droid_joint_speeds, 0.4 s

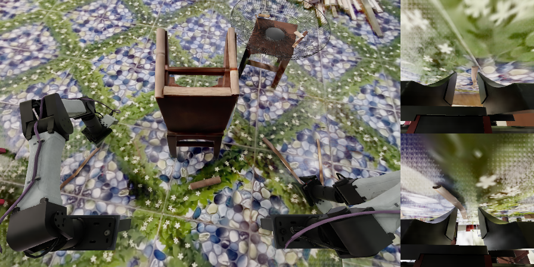R joints -65 178 70 13 -17 84, 178 -494 14, 24 20 -95, -51 86 5, 49. L joints 21 190 133 -37 -11 57, 376 516 28, -14 14 -98, -60 -80 -3, 49. Camera 45 -2 899, 40 -2 -92, 0 -100 2

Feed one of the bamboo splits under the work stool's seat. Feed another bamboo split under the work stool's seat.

[0.00, 0.00, 0.00, 0.02, -0.01, 0.01, 0.44, 0.00, 0.01, 0.01, -0.01, 0.00, 0.01, 0.45]
